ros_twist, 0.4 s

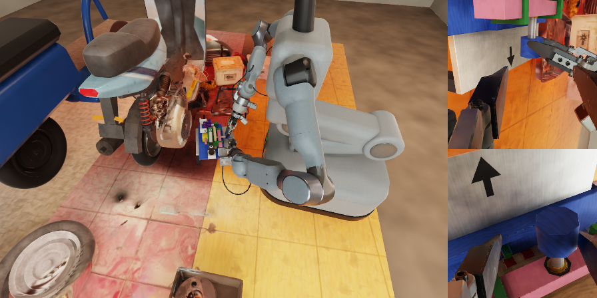R 279 -33 152, 29 48 -83, -29 87 40, 57. L 238 76 211, 38 -80 -47, 16 -44 88, 48. Camera 63 880 1126, 16 -63 -76, -97 -25 0

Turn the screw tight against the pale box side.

right_twist: {linear: {x: -0.002, y: -0.002, z: 0.004}, angular: {x: -0.91, y: -0.32, z: -0.02}}
right_gripper: {position: 0.056}
left_twist: {linear: {x: 0.000, y: 0.000, z: 0.000}, angular: {x: 0.00, y: 0.00, z: 0.00}}
left_gripper: {position: 0.049}
